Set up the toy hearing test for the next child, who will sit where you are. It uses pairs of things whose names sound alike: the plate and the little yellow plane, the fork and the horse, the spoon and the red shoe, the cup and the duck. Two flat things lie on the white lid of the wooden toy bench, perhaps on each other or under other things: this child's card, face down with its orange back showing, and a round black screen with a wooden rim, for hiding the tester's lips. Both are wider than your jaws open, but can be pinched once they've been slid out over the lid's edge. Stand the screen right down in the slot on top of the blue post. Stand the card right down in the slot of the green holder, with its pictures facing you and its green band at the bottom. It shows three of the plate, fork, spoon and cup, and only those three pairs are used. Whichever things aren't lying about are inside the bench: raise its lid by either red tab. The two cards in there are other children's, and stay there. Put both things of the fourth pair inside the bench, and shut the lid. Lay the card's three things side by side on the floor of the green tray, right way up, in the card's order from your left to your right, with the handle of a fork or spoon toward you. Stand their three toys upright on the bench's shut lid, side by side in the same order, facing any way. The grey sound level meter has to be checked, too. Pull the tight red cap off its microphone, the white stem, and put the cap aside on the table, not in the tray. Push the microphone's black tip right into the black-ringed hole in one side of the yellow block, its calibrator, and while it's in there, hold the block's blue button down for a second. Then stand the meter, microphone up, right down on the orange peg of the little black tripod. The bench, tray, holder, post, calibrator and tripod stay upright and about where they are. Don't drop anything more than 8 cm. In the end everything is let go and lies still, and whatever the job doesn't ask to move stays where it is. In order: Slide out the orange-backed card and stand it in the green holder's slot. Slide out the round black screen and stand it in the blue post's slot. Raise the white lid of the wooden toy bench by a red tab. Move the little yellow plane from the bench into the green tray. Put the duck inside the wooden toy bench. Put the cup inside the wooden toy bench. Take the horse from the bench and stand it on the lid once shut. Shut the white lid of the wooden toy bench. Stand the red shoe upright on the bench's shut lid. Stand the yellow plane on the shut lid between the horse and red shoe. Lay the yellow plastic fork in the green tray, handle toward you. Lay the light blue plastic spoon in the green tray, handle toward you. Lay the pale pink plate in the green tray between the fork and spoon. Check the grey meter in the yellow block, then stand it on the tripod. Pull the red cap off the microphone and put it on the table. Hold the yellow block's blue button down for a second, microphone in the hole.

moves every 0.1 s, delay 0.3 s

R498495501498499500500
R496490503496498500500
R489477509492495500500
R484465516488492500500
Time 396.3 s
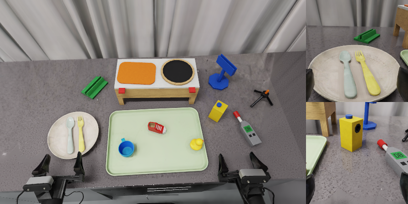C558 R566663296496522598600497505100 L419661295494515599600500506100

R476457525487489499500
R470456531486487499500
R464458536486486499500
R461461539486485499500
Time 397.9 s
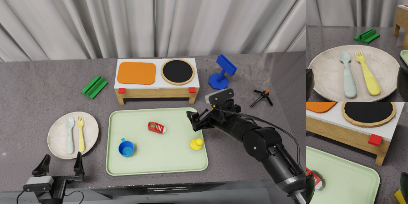C558 R534635328462559572590504544100 L419661295494515599600500506100

R476484515499492502500
R473482517499491503500
R468480522498489504500
R476481513499492504500
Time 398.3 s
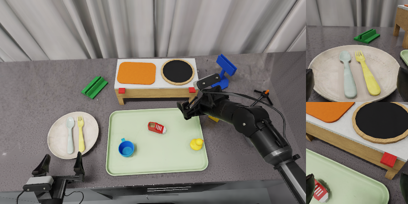C558 R525634337456562565586507551100 L419661295494515599600500506100

R475481511500491504500
R472478513501490504500
R467476518501488505500
R475477509501491505500
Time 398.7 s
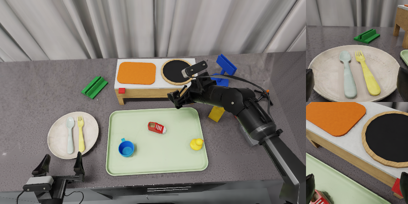C558 R517633346451564559581510557100 L419661295494515599600500506100

R475476508502490505500
R472473510503489506500
R470470512503488506500
R473470507503489506500
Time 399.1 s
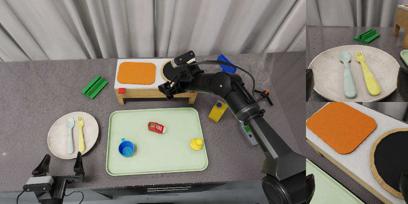C558 R509633354445564554576512563100 L419661295494515599600500506100

R477470502504490506500
R485469494504492506500
R491468488503494505500
R495467484503496505500
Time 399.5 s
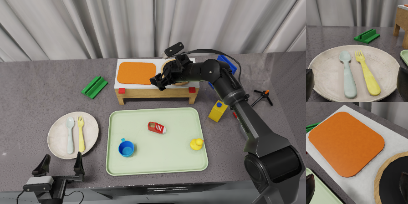C558 R500633363439563549570513571100 L419661295494515599600500506100

R496466483503497505500
R497467483503497505500
R497467483503497505500
R495470489504497505500
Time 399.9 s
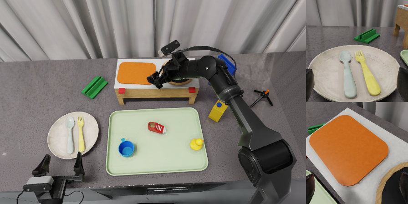C558 R499634364438562547568513572100 L419661295494515599600500506100

R494477498504498504500
R488494514503499502500
R483507525
R483515526
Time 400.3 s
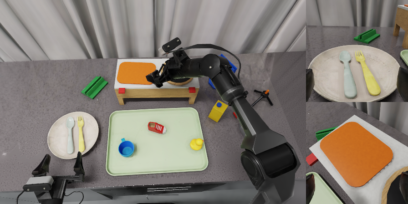C558 R498626362434558548566514574100 L419661295494515599600500506100

R485518524500500500500
R488514521
R490508518
R492504516
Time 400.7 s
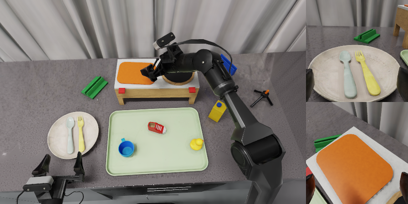C558 R492629369433557548565514575100 L419661295494515599600500506100

R494502512
R495500509
R497498505
R498497504
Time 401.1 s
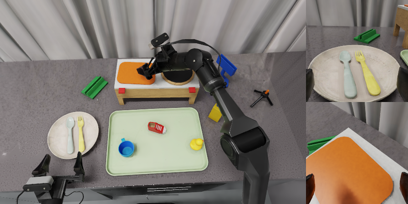C558 R488634376433557548565514575100 L419661295494515599600500506100

R498497504
R497497505
R497498505
R498497503
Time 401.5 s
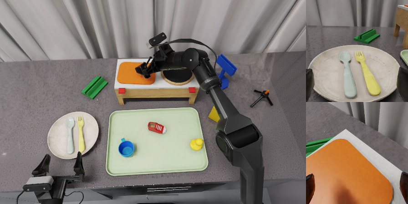C558 R487636378433557547565514575100 L419661295494515599600500506100

R500495501
R501493499
R501491499
R501491499
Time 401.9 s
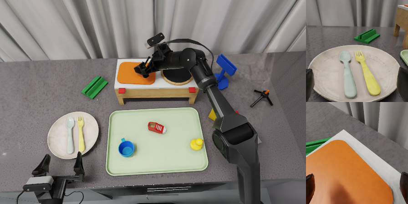C558 R486638380433557547565514575100 L419661295494515599600500506100

R501491498
R501492498
R501493499
R501494499
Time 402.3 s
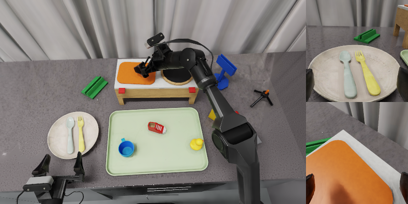C558 R486638380433557547565514575100 L419661295494515599600500506100

R501495499
R501497499
hold
hold
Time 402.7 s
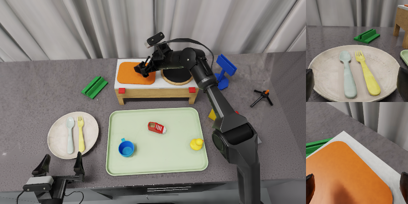C558 R486636380433557548565514575100 L419661295494515599600500506100

R500502501
R500502501
hold
hold
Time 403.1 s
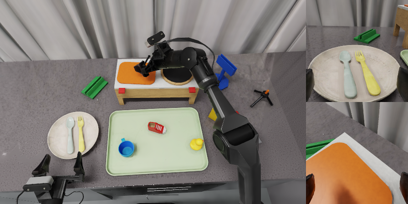C558 R486636379433557548565513575100 L419661295494515599600500506100

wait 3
R501504502 L501494502500501503500
R502506502499501500500 L502487505500502506500
R503512503498501500500 L505476512500504512491
R504516504498502500500 L507463518501506518491
R504518504 L509460523503508522489
R503517503 L510463525505508524493
R502512502 L510469525505508525490
R502510501 L511472525506508525493
